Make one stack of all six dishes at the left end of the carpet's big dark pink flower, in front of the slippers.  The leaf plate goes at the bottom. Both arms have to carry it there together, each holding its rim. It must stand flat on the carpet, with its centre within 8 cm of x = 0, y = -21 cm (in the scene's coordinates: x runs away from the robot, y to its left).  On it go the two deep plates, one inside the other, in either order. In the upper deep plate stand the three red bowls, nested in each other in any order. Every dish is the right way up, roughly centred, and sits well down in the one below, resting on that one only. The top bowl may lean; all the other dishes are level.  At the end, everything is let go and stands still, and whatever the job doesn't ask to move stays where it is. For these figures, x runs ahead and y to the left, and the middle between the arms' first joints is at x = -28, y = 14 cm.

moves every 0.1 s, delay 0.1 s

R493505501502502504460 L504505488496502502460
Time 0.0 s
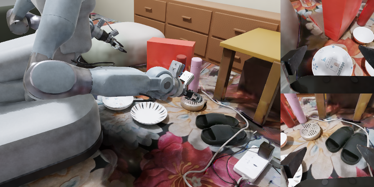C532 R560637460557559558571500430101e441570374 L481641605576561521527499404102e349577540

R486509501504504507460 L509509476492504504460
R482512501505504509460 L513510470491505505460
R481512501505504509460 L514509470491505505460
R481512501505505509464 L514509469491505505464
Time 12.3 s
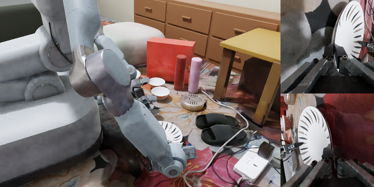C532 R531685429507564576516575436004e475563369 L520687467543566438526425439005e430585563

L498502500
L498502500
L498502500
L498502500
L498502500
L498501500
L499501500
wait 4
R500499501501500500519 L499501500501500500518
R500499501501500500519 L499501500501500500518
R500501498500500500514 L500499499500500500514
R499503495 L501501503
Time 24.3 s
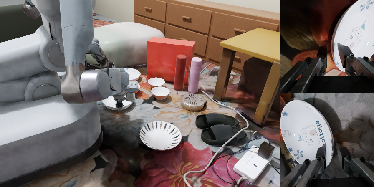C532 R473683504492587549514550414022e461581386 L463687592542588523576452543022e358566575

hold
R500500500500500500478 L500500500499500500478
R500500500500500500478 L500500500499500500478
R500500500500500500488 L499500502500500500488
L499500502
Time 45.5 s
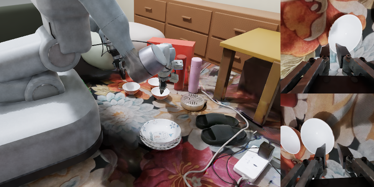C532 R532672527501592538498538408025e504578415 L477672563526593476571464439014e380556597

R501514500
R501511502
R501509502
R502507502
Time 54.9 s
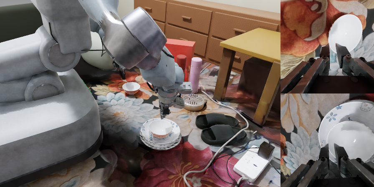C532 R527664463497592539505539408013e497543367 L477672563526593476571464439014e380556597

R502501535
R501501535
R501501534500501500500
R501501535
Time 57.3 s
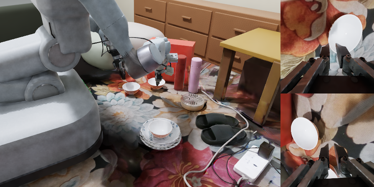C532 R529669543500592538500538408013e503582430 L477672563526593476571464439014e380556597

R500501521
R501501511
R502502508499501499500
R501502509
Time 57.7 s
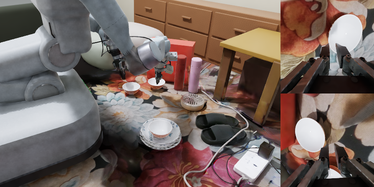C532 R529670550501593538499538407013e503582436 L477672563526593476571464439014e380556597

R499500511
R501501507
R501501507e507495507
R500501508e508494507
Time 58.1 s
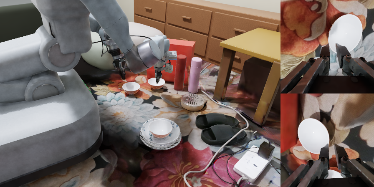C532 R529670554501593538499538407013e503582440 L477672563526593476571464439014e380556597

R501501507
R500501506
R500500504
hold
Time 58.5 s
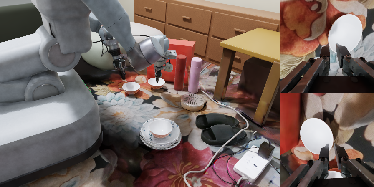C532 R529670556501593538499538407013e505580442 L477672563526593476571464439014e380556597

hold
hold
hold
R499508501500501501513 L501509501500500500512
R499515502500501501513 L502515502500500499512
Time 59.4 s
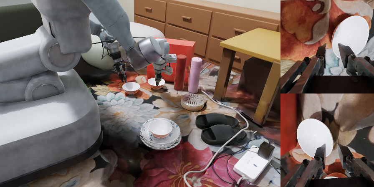C532 R529676558500592538498538408025e504581445 L478679563526593475571464439025e382560595

R501508501e505496504 L502508498
R501508501e507495504 L502508499e507499503
R502508500 L503508499e508499503
R501507500 L502507500
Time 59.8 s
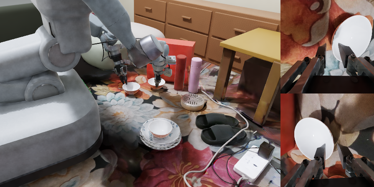C532 R529679558500592538498538408025e505580447 L479682562526593475571464439025e384561595

R500504501 L502504500
hold
hold
hold
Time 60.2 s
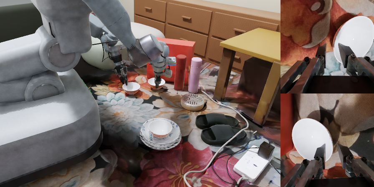C532 R529680559500592538498538408025e505580448 L479683563526593475571464439025e385561595

hold
hold
hold
R500500500500500500474 L500500499500500500475
R500500500500500500474 L500500499500500500475
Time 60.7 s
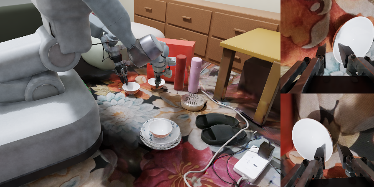C532 R529680559500592538498538408015e505580448 L479683562526593475571464439015e385561595

R500500500500500500485 L500500500500500500485
hold
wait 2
R500488500 L499487500
R500475500 L499473501
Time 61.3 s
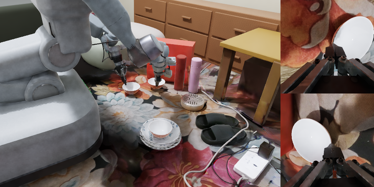C532 R529679558500593537499537407002e505579447 L479682562526593475571464439002e384559596

R501462502 L503459501
R502455503 L505452499
R501455504 L505451498
R501457504 L504454498
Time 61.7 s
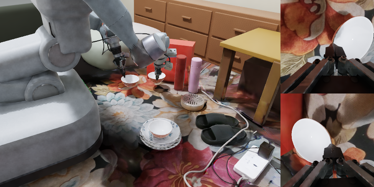C532 R529664558500593537498537407002e508578443 L478665563525594475571465440002e381553599

R500474503 L504473498
R501490502 L504490498
L501498499
hold
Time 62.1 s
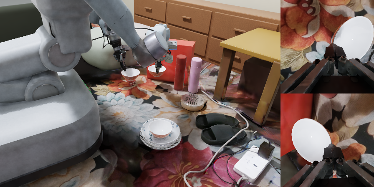C532 R529657559500592538499538408002e509577442 L479659563526593475571464439002e379549601

hold
hold
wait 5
R500500487
R500500473
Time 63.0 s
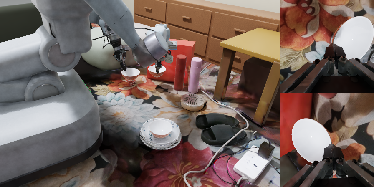C532 R529657557500592538499538408002e509577439 L479658563526593475571464439002e379549601

R500501464
R498499466
R497498468501498500499
R498499468
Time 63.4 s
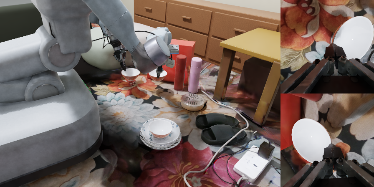C532 R529658542500593538499538407002e509576425 L479658563526593475571464439002e379549601

R498499467 L503500491
R497499467 L506501483
R497499467 L509500474
R498499467501498500499e491495468 L508501474500502500499
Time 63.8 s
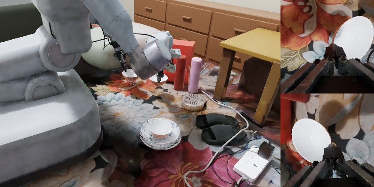C532 R529658527500592538499538408002e508574411 L481658558526593476571464440002e381552600

R498499467e490495469 L509500475
R499499467 L509500475
R499499467 L509500475
R498499467 L509500475500502499499
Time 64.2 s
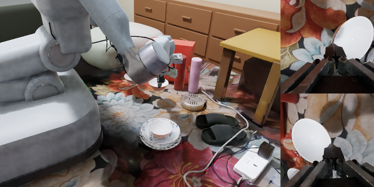C532 R528658513499592538501538408002e505570398 L485658548526593476570464439002e385557598

R498500466500499500499 L509500475
R498500466 L508501475
R499499466500499500499 L508500474
R498499466 L509500475499501500499
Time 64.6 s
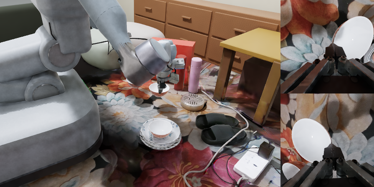C532 R528658498499592538502538408002e503563386 L488658539526593476569464438002e389563595

R498500466501499500499 L509500475
R498500466 L509501476500502500499
R499501465500499500499e491481477 L508501476
R499500465e491480478 L509501476
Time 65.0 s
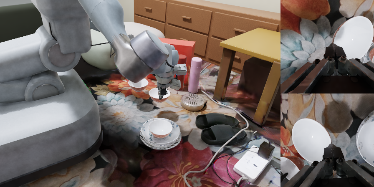C532 R528658484499592539503539408002e500554376 L492658529526593474568464436002e394568591

R499500465500499500499 L508501477
R499501465 L508501476500501500499
R499501465 L508501477
R498501465500499500499 L508501476500502500499
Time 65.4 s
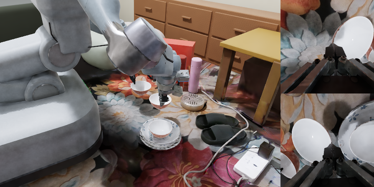C532 R527658470498592539503540408002e497544368 L496658520526593474568464436002e399573586

R499501464 L508502476e511515483
R499501464500498500499 L509502476e511516482
R499501463 L507502476
R500502462 L508502477500501500499
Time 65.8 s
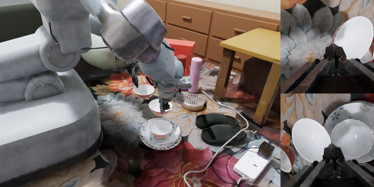C532 R527657456498591540505540409002e496533362 L499658510526593474567463435002e405579581

R499504462 L507502476
R498505463 L508501476
R498504476 L505501486
R499512484 L504501487500501500499
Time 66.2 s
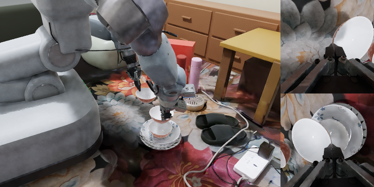C532 R527659443498592539505539408002e496526360 L502658502526593474566463434002e410582576

R499518488500499500499 L505502487
R498520486 L505501483
R498517492 L504501488
R499515497 L503501491
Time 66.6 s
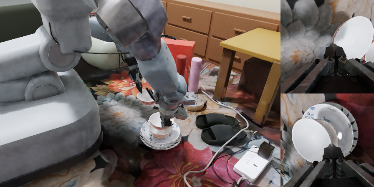C532 R527665439498592539506539408002e495528360 L504658497525593474565463434002e412584573

R498513499 L502501492500501500499
R499510499 L502502493
R500508500 L502501494
R500508500 L501501494
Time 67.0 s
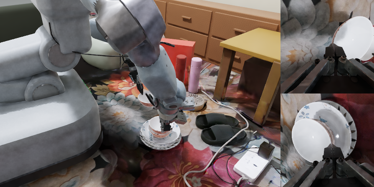C532 R527669439498592539506539408002e495531361 L505658495525593473565463433002e414584571

R500508500 L501501494
R499508500 L501501494
R500505501 L501501496
R500502501 L500501498
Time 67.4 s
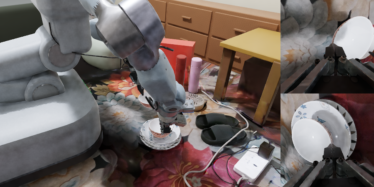C532 R526671439498592539506539408002e495533361 L506658493525593473565463433002e415585570

hold
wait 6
R500501499500500500514
R500501499500500500512
R500500499500500500509
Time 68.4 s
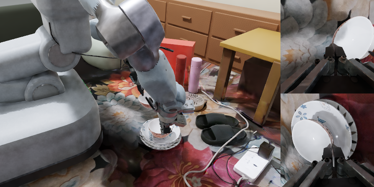C532 R527672439498592540506540408011e495534362 L505658493525593474565463433002e415585570

hold
hold
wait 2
L505500489500501500499
L510500477
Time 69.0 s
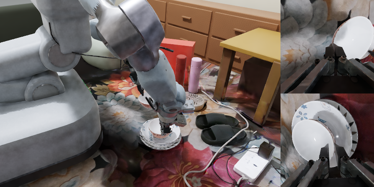C532 R527672439498592540506540409012e495534362 L506659491525593474565464433002e417586568

L512499470
L511501471500501501499
R500487493 L511501472
R500474487 L512500474
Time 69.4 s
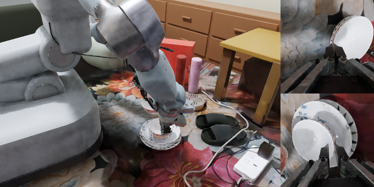C532 R526670438497592540506540408012e495531361 L511658478524593473564464432002e424588560

R502477490 L508501484
R500479491 L508502482500501500499e518497493
R499476485 L511502476e523496489
R502475478 L513501469
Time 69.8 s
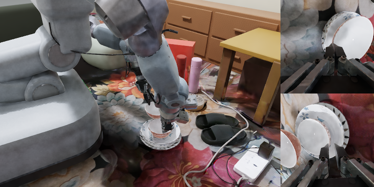C532 R528660431498592539506539408012e496519359 L514659469524593473564464432002e431588554

R500477479 L511504471500502500499
R498487488 L507505485
R498496497 L505512492
R497500504 L505518493e510497496
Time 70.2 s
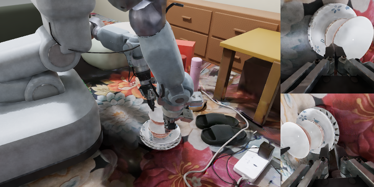C532 R528654424498592539506539408012e497509359 L518661461524593472563463431002e437588547

R499500503 L502518490e510497496
R499500503 L502510497
R499500503 L501508500
R499500503 L502509500
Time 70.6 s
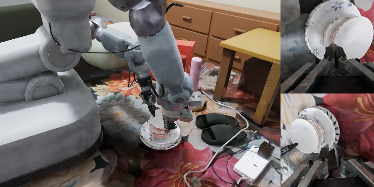C532 R528654425498592539506539408012e497510359 L518666458524593472563464431002e439587546

R499500502 L500510500
L499509500
L499508499e505497503
L500508499e506496503
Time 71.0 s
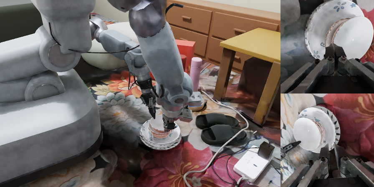C532 R528654425498592539506539408012e497510359 L518670458523593472563464431002e439587546

L501507501
L501506501
L500503500
hold
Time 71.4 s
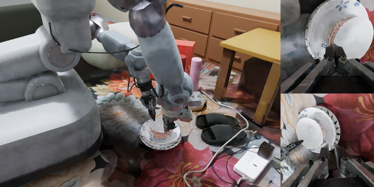C532 R528654425498592540506540408012e497510359 L519672458524593472563464431002e440587546

hold
hold
R500500501500500500540 L500497499500500500540
R500500500500500500540 L501494499500500500540
R500499500500500500540 L498483503500500500540
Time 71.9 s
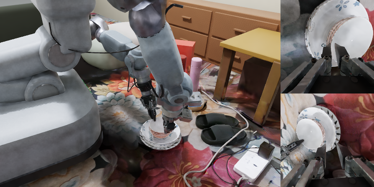C532 R527654425498592540506540408042e497510359 L518671458524593472562464431029e440586547

R501499500500500500527 L495475508500500500540
R501500500500500500516 L492471511499500500528
R501500499499500500506 L491473511499500500515
L492477511
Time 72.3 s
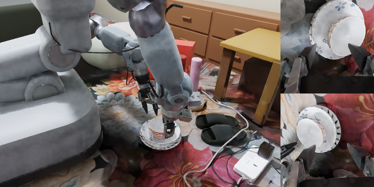C532 R527654425497592539506539408069e497510359 L515662462523593472563464431069e439586552

R502499500 L496484507
R502499501 L496488506e502494514
R502499501 L495489507e503493515
L496491508
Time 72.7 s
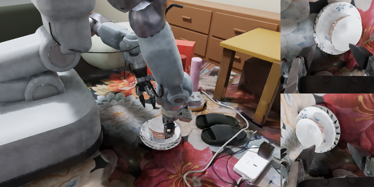C532 R527654425497592539506539408069e497510359 L513656465523593472563464431069e438584557

L496492505
L496493505
L497494505
L497494505e504494510
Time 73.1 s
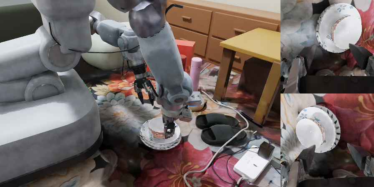C532 R527654425497592539506539408069e497510359 L511654467523593472562464431069e438583560

L497493505e505492511
L499495504
L500498502
hold
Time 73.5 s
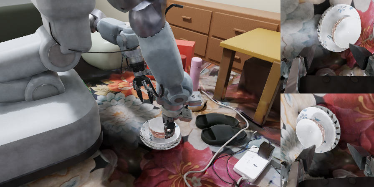C532 R527654425497592539506539408069e497510359 L510652468523593472562464431069e438582562

hold
hold
hold
hold
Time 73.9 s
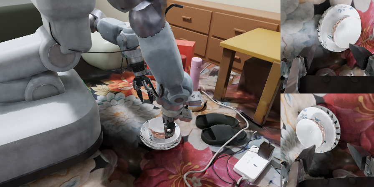C532 R527654425497592539506539408069e497510359 L510652468523593472563464431069e438582562

hold
hold
hold
hold
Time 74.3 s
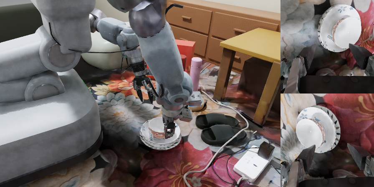C532 R527654425497592539506539408069e497510359 L510652468523593472563464431069e438582562

hold
hold
hold
hold
